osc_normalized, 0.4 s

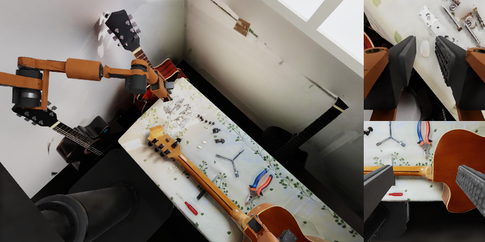R 377 -401 311, 24 2 -97, -1 -100 -2, 72. L 529 152 17, 20 -14 -97, -60 -80 0, 23. Camera 318 -137 979, 17 17 -97, 70 -71 0

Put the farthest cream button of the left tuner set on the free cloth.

[0.000, 0.000, 0.000, 0.000, 0.000, 0.000, -0.98, 0.001, -0.005, 0.003, -0.015, -0.003, 0.013, 0.71]
